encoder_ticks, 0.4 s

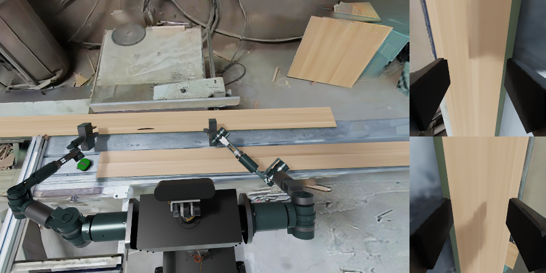R joints -58 86 46 -80 -8 68 -42, 627 -132 46, 71 -2 -70, 70 -2 71, 47. L joints 20 28 18 -77 -36 14 27, 647 618 45, 71 -2 -70, -70 2 -71, 47. Camera -120 -41 1328, 47 -3 -88, -6 -100 0
1390,3023,2569,1143,1962,2822,1570,47,2271,2367,2258,1168,1640,2211,2359,47

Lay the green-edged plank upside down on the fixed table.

1382,3010,2563,1084,1970,2868,1568,45,2260,2324,2248,1104,1642,2242,2367,45
